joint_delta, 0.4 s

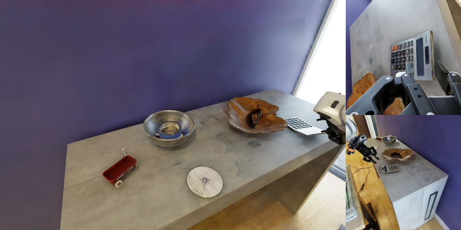R joints 66 12 -22 -161 -70 130 53, 296 70 91, 41 -66 -63, -68 23 -69, 38. Camera 153 773 446, 73 -43 -54, -51 -86 -1

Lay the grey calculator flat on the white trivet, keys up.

R510530505491493481555499
